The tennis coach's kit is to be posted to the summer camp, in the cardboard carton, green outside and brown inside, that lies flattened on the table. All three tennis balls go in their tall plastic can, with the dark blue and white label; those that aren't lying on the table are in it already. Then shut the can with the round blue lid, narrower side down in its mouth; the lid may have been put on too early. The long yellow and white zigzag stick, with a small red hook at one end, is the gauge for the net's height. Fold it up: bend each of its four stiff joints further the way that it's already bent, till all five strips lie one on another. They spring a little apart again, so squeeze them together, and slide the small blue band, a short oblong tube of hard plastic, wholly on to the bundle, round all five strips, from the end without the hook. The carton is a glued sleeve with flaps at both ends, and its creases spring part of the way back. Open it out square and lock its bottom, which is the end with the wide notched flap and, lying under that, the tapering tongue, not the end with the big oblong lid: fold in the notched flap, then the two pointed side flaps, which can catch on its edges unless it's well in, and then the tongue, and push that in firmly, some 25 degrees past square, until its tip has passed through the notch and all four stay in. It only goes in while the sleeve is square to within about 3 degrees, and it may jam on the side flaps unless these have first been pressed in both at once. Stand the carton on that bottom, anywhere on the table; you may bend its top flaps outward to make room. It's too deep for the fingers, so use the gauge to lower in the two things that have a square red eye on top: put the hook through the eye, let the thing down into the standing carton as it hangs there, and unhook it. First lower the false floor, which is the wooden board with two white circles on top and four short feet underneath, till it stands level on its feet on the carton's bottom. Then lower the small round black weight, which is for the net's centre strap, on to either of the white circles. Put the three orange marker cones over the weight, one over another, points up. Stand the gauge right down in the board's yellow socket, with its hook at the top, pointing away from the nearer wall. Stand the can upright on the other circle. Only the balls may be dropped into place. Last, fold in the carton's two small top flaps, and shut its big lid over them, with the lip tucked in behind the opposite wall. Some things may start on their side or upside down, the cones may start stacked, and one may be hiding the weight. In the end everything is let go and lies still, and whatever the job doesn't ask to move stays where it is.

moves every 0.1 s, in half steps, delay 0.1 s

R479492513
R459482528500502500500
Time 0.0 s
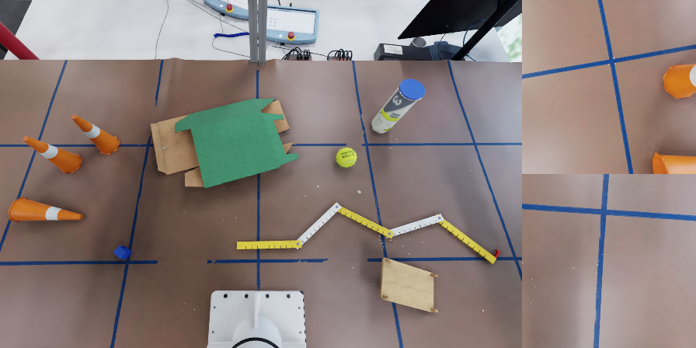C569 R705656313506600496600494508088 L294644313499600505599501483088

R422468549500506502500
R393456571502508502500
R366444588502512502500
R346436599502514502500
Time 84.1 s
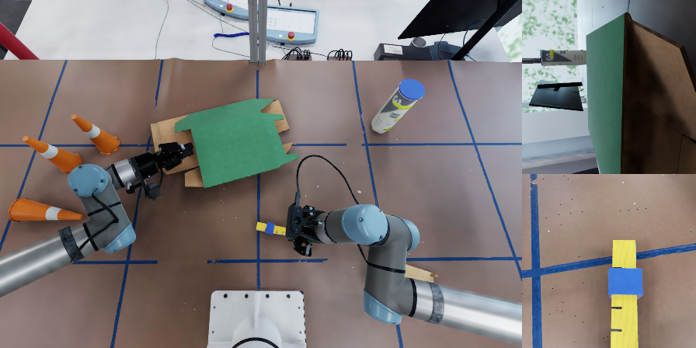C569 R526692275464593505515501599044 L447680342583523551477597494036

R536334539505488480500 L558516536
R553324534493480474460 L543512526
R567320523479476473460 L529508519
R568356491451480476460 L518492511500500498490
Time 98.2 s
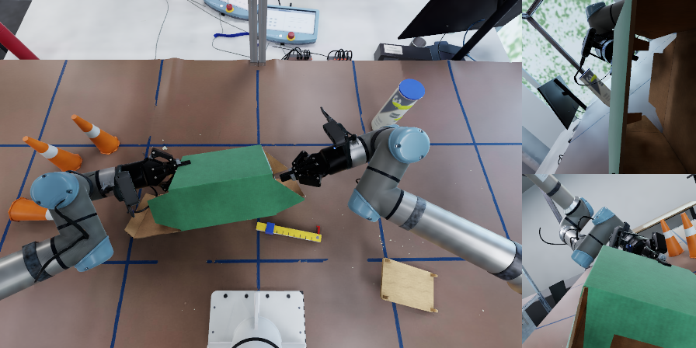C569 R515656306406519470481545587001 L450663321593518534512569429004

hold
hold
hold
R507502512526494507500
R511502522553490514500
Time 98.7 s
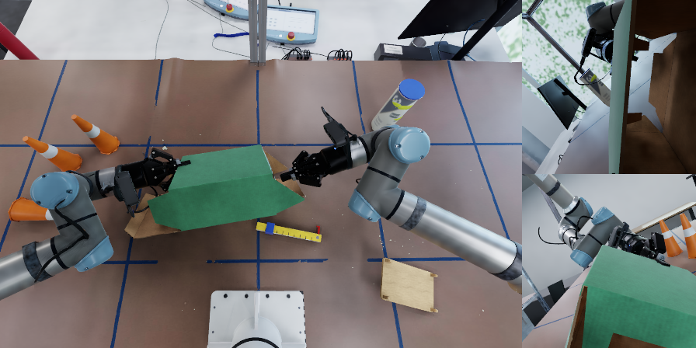C569 R516656306406519471481544588001 L450663321593518534512569429004

R516510543577484521500
R517516561591478526500
R510532590575476523500
R501548614553476518500
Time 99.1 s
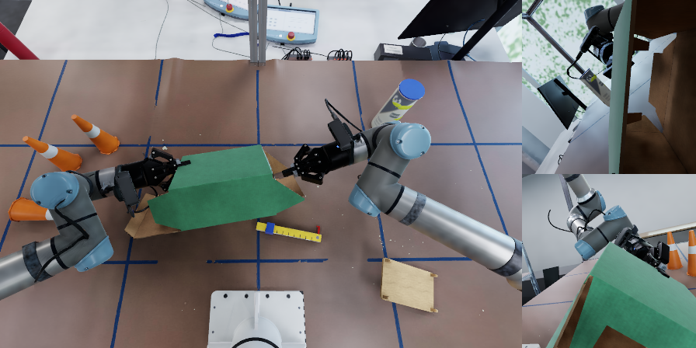C569 R517657310406520471474517595001 L450663321593518534512569429004

R491564628531476513500
R486578637514478509500
R480588635506478510500
R476596631500478510500
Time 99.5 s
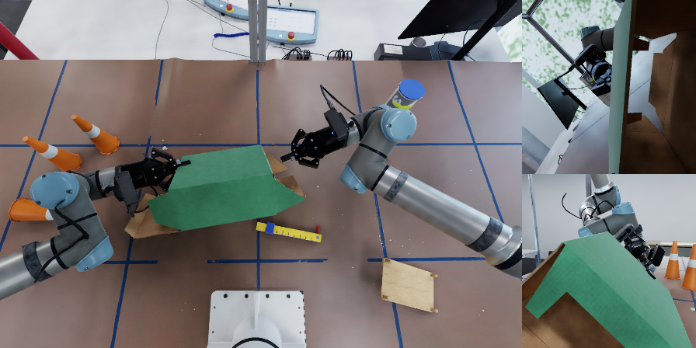C569 R517664325408519465464499593001 L450663321593518534512569429004

R473604607498480508500
R474610585496482508500
R476606543498486504500
R480600509498492504500
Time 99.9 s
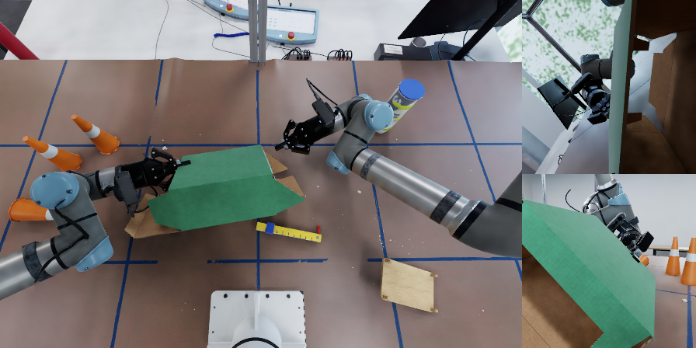C569 R513677339411516457457498590001 L450663321593518534512569429004

R491578470
R502558444
R511526427
R516504417
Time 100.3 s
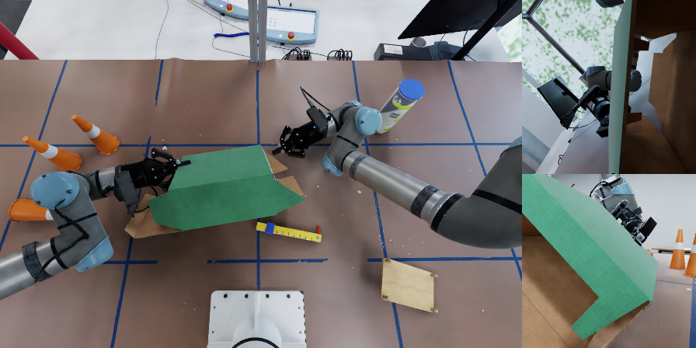C569 R512687338412514455454498589001 L450663321593518534512569429004

R512484411
R502470410
R486466413
R470464417
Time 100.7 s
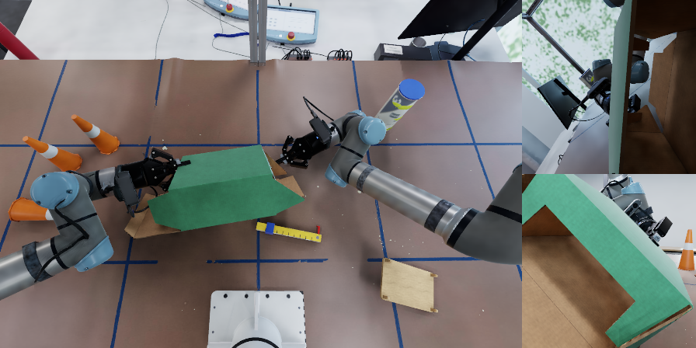C569 R514685327412514455454498589001 L450664321593518533512569429004

R459468432
R454474444
R462482462
R473490475
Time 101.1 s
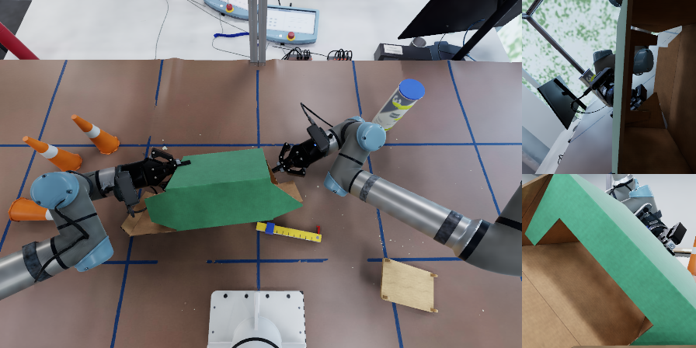C569 R509682319412514455454498589001 L450664321593518533512569429004

R502486498500504498500
R525482519502510496500
R555464534491520486540
R578448549481530475540
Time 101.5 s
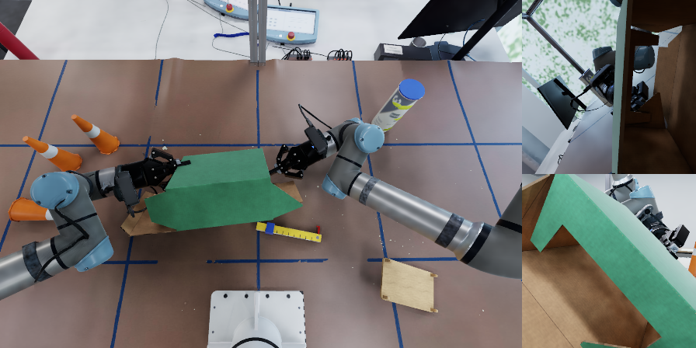C569 R509680319411515457456498590001 L450664321593518533512569429004

R584436536460536460540
R579432521444538448540
R572430503429538441540
R564430489421538437540
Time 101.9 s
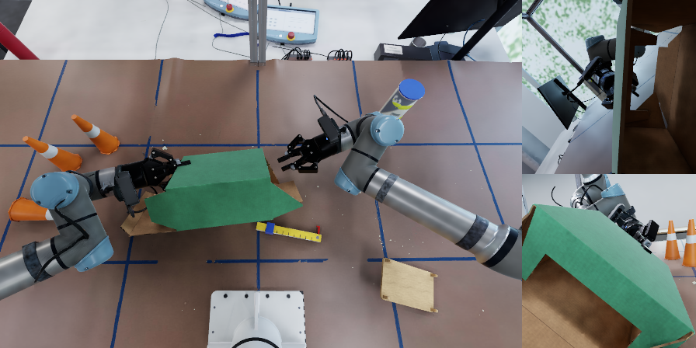C569 R518673323409523466469516594035 L450664321593518533512569429004

R557434482419534439540
R551438478421532441540
R543448478432528449534
R535458480444522458520
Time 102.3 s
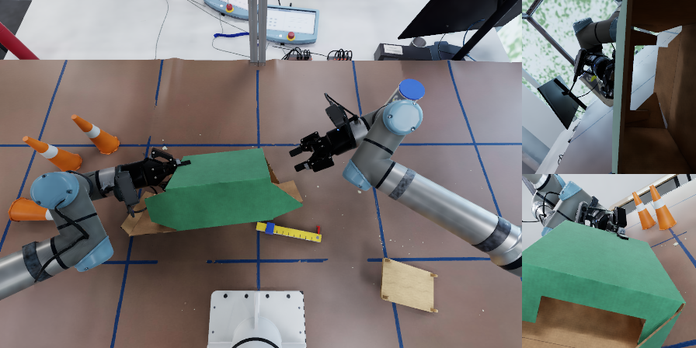C569 R525665322412536470491551585074 L450664321593518534512569429004

R523470487461516472508
R514480491477510483506
R506488496488504491500
R502494498494502494500
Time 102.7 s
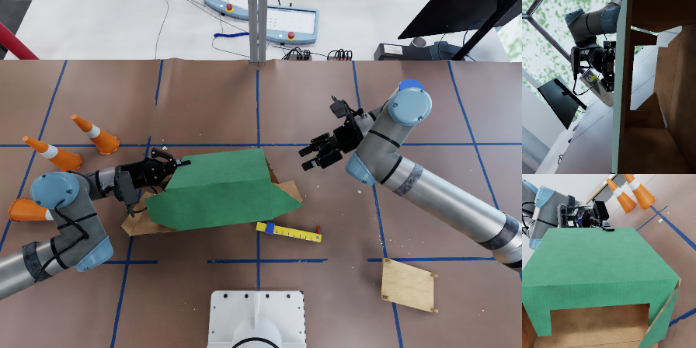C569 R528662320415542469506566575088 L450664321593518534512569429004

hold
hold
hold
hold
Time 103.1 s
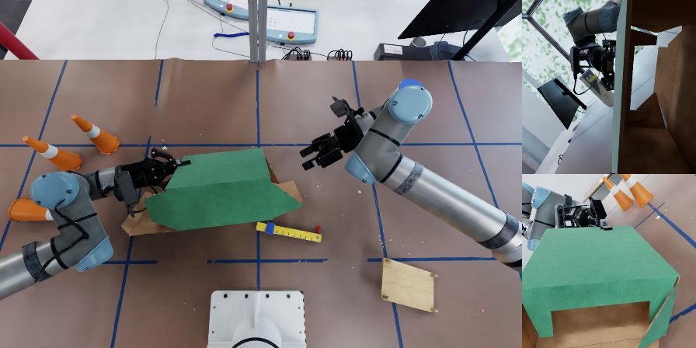C569 R529661320415543469508568573088 L450664321593518534512569429004

hold
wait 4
R497488482500506498500
R492478464502512494500
R487460434501524488500
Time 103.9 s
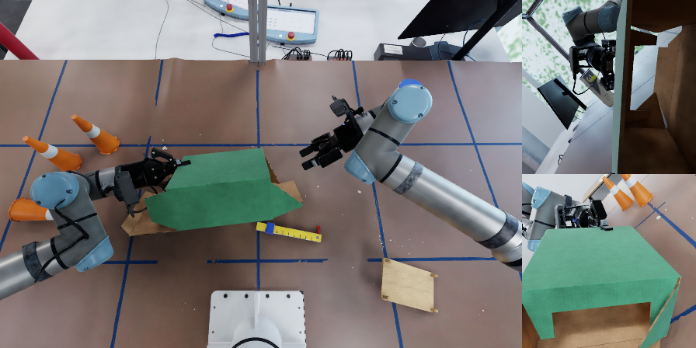C569 R528660319415544470509568573088 L450663321593518533512569429004

R482448407501532482500
R479450387503536480500
R479456377503536478500
R483488381503528482500
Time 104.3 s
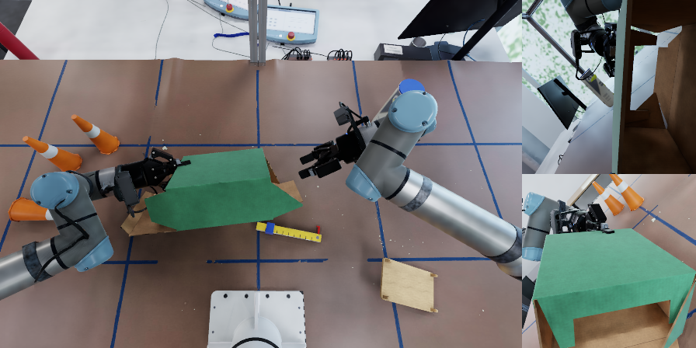C569 R526655310415549480521566572088 L450663321593518533512569429004

R485516389501520486500
R489546420502512492500
R492564450500506496500
R493574488
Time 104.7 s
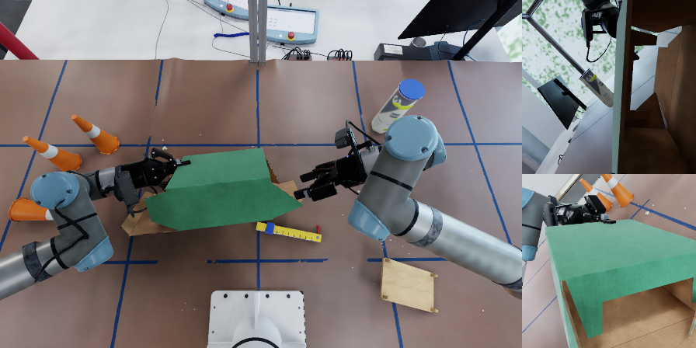C569 R523655298417554488532564570088 L450663321593518533512569429004

R497578514
R493582532
R490582540500498500500
R482574541498492504500
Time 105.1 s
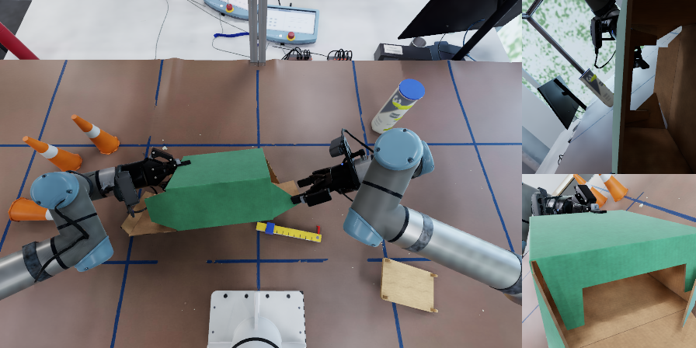C569 R523664298417554489533564570088 L450663321593518533512569429004

R476568537498488508500
R481548529498488508500
R487532519498492506500
R492518510498494504500
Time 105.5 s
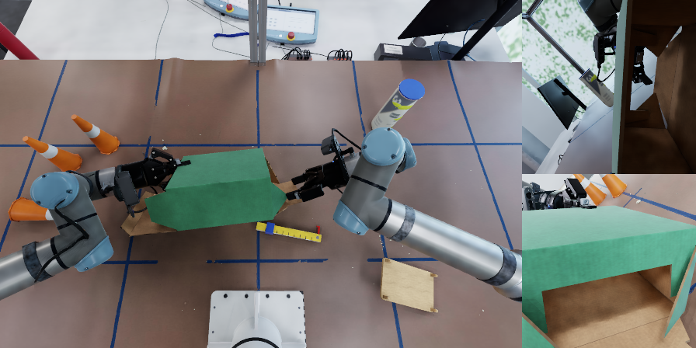C569 R520672302416552486528565570088 L450663321593518533512569429004

R496510504
R500506502
hold
hold
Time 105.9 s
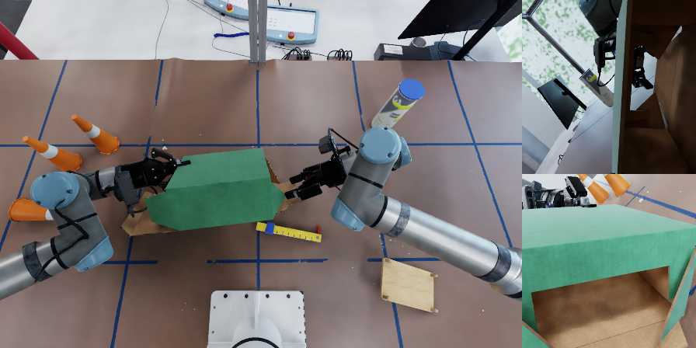C569 R519673303415551484526566570088 L450664321593518533512569429004

hold
hold
R492500502500494506500
R482500507499486512500
R472498505497478518500
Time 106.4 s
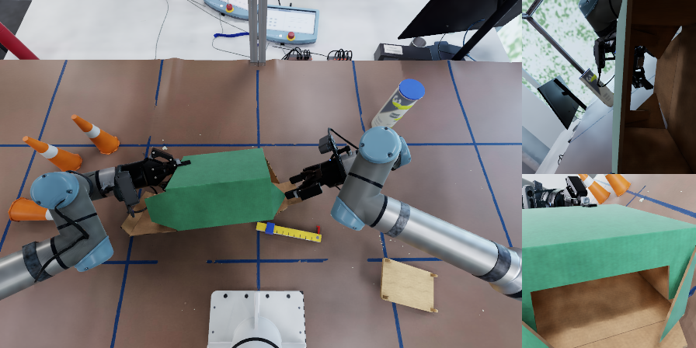C569 R519673303415550483525566571088 L450664321593518533512569429004

R464498506495470522500
R460498502495468526500
R460498498495466528500
R458498494497472524500
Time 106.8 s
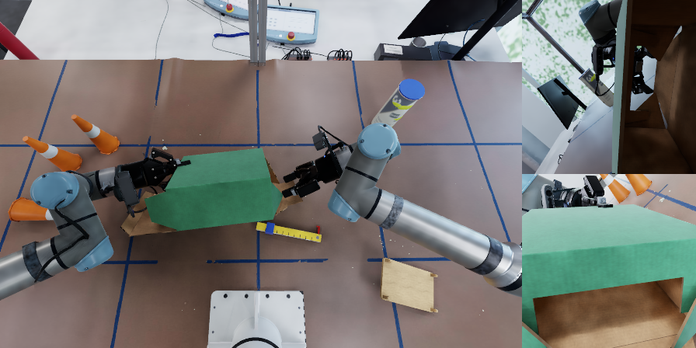C569 R515673304413542473511569571088 L450664321593518534512569429004

R458498492499476520500
R458498492499482514500
R458498492499488512500
R456498492498490508500
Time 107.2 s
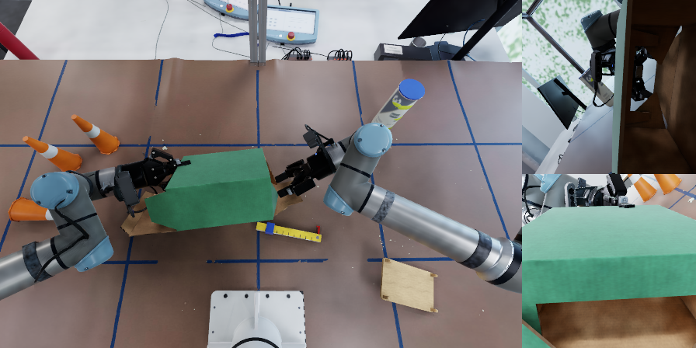C569 R511673304413534463497570571088 L450664321593518534512569429004

R456500490498492508500
R464500492500494506500
R474500493
R504494504500500504500
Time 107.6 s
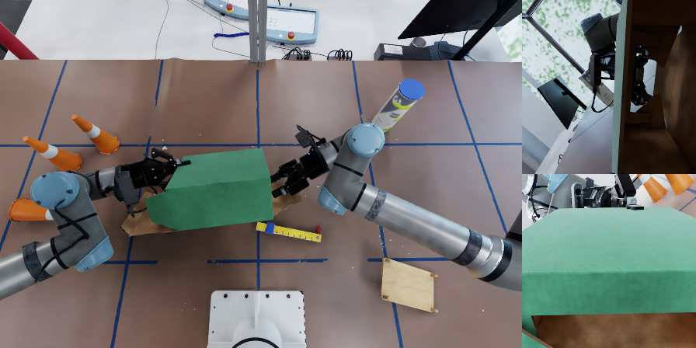C569 R506673303414531460493570571088 L450664321593518534512569429004

R531488513498504506500
R569478525504508510460
R602470538511512516460
R618470533535512523460
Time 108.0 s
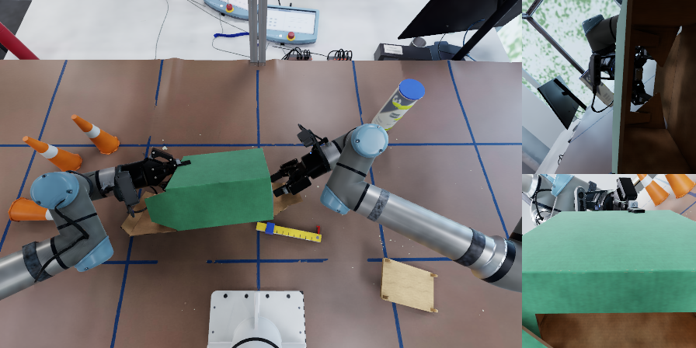C569 R510672305412529462492570571088 L450663321593518533512569429004

R623472527557512528490
R619476515579510531460
R610482507593508532460
R598484502595508530460
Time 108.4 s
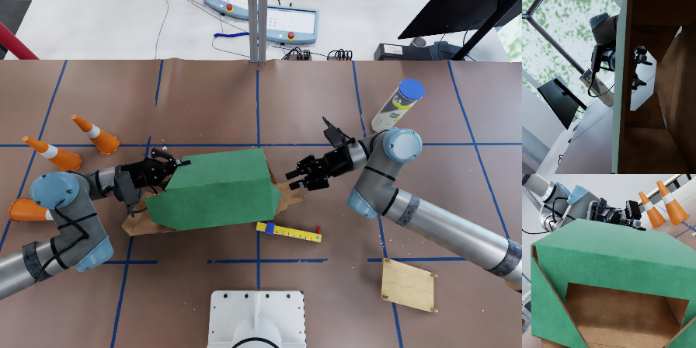C569 R525669308407526473488549587048 L450663321593518533512569429004

R588488498595508528460
R572490497581506525466
R558494494567504519480
R538494494545502514492
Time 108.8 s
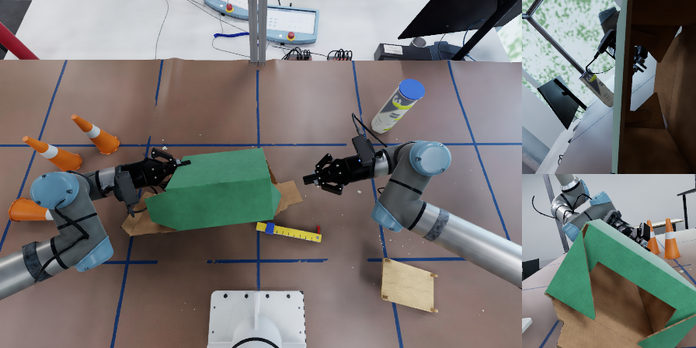C569 R534667308404524484487516598008 L450663321593518533512569429004

R524496495528502509493
R512498495514502505500
R504498498508500502500
hold
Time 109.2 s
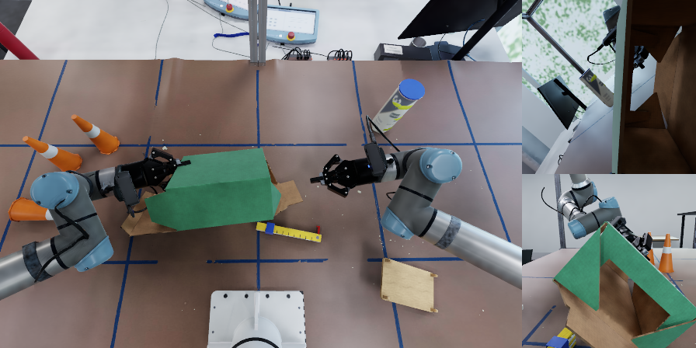C569 R538667308403521488488501599001 L450663321593518533512569429004

hold
hold
hold
hold
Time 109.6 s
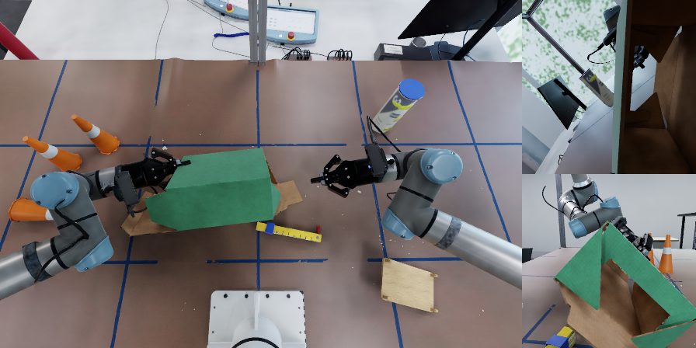C569 R538667308403522488488499599001 L450663321593518533512569429004

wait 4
L500500502500496500497
L500500502500494500497
L502498502500490500497
L502498502500490500497
L502498502500492500497
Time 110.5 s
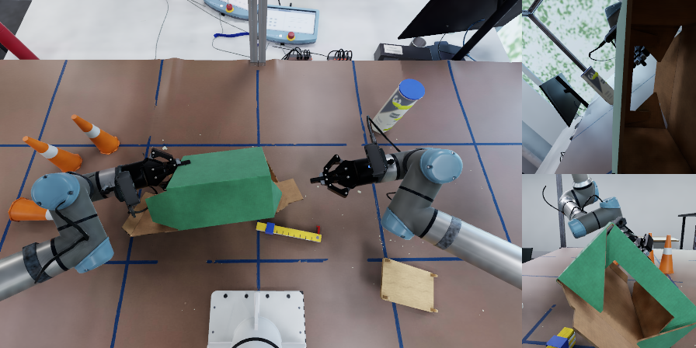C569 R538667308403522488488499599001 L450664322592518536514569429004

L502498500500494500497
hold
hold
hold
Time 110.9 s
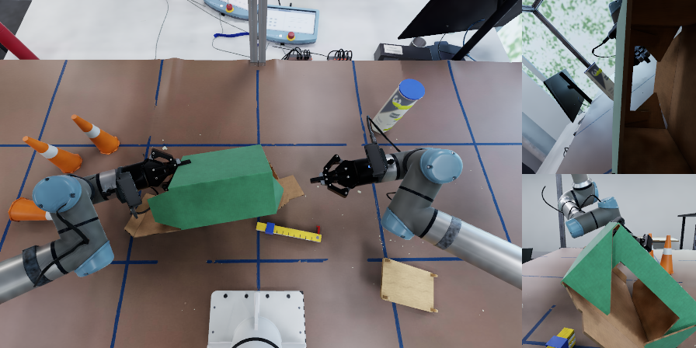C569 R538667308403521488488499599001 L450664322591518538516569430004

hold
hold
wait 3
R501514488500514502500
R501524478498528504500
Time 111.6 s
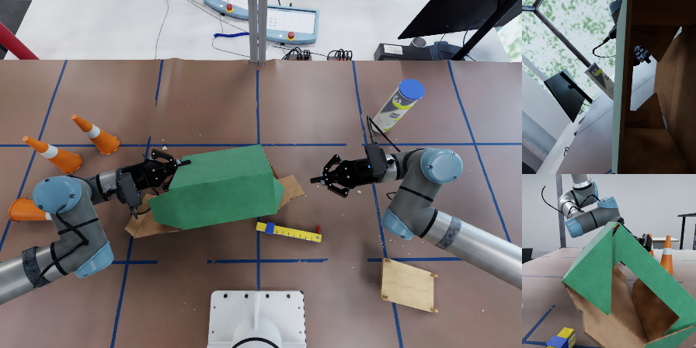C569 R538667308403521488488499599001 L450663322590518539516569430004

R500542462498550508500
R500558448500568510500
R480558443501570512500
R459554442500568510500
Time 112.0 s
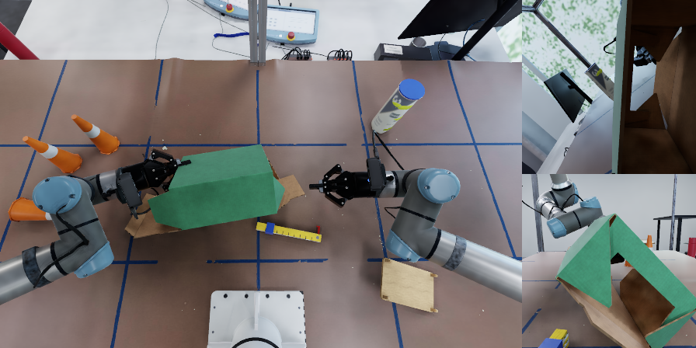C569 R537671304402518505505500600001 L450663322590518539516569430004

R438534455502554508500
R422518465502540506500
R432494497500522502500
R443472526500510502500
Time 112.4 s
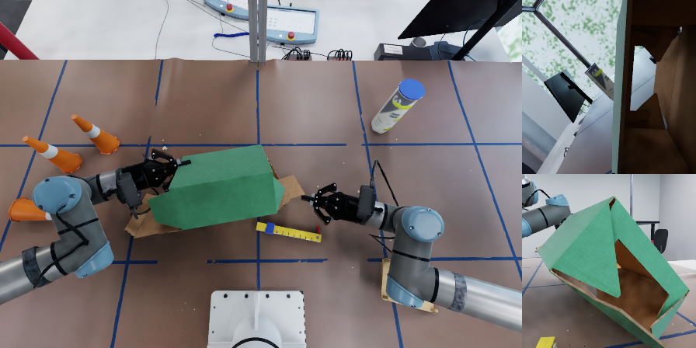C569 R530677298406514530531500595001 L450663322591518539516569430004

R450462548500496498500
R453456560500486496500
R451460562500480494500
R448468558498476492500
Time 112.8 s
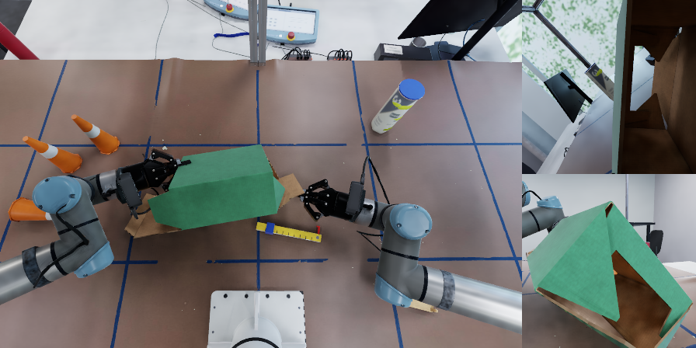C569 R524673303405515528528500596001 L450663322591518539516569430004

R444476550498476492500
R444480544498478494500
R444484536498482494500
R445486530500486496500
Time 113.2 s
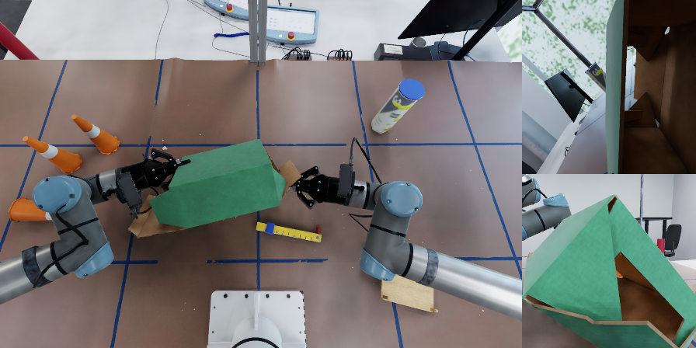C569 R518671309404519519519500598001 L450663322590518539517569430004

R443484524500490498500 L504502496
R447488520500492498500 L502502496
R451492514500494498500 L502502496
R450492508 L502502496
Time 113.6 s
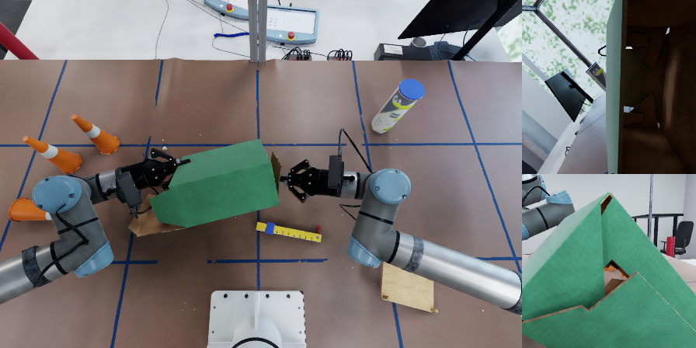C569 R512669311403520515515500599001 L450663322590518539516569430004

R454494504 L502502498
R456496500
R456496496
R456498492
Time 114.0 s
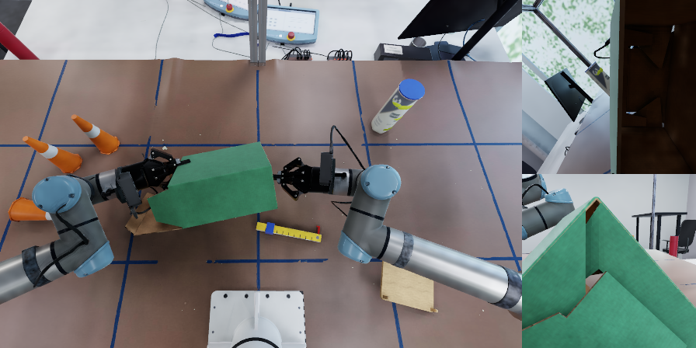C569 R506669312403521514514500599001 L450664322590518539516569430004

R458498492 L504500498
R458500492 L504498498
R468498493
R476498495
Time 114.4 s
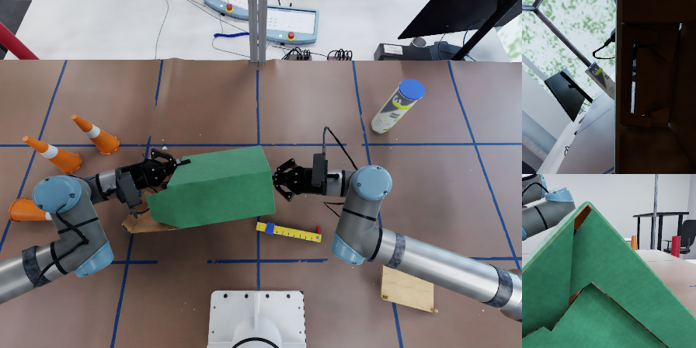C569 R502669311403521514514500599001 L450664322590518539516569430004

R506498496500496500500
R530498499 L504498498
R564498499500490500500
R594498502500488500500
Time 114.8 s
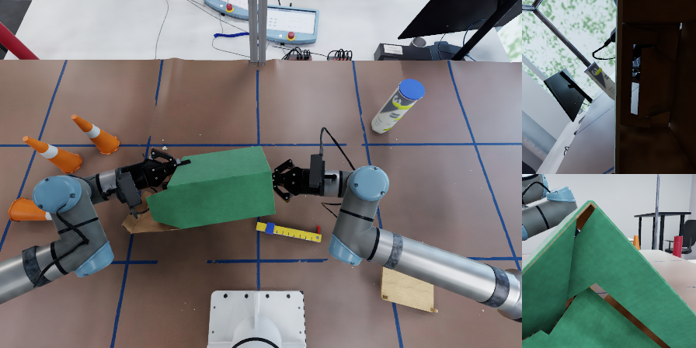C569 R502670310403521513513500599001 L450664322590518539516569430004

R614498505500486500500
R626498505500484500500
R628498505500484500500
R628498505500484500500
